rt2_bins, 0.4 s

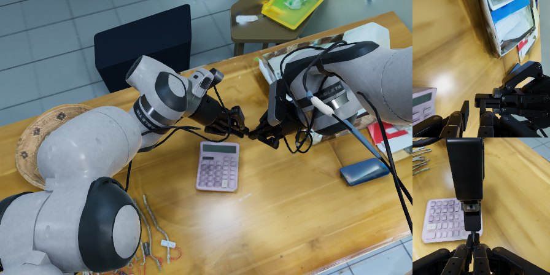R 529 -230 116, 31 57 -76, 88 -47 0, 6. L 543 -201 128, -36 -68 -64, -29 -57 77, 19. Camera 62 85 1039, 47 -18 -86, -35 -94 0

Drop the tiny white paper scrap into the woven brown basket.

0 128 128 128 128 128 128 255 127 126 126 128 128 128 198
